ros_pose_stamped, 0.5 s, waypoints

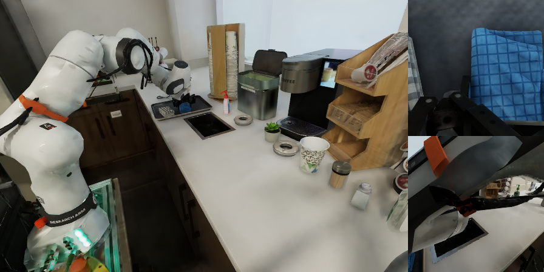R 571 602 25, 11 51 -85, 98 -21 0, 74. Camera 202 -547 484, 34 80 -49, 90 -43 -9
pose: {position: {x: 0.5710, y: 0.6018, z: 0.0248}, orientation: {x: -0.750, y: -0.604, z: -0.211, w: 0.171}}
gripper: {position: 0.0736}

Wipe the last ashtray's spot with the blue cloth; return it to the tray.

pose: {position: {x: 0.5636, y: 0.5688, z: 0.0902}, orientation: {x: -0.750, y: -0.602, z: -0.211, w: 0.174}}
gripper: {position: 0.0880}
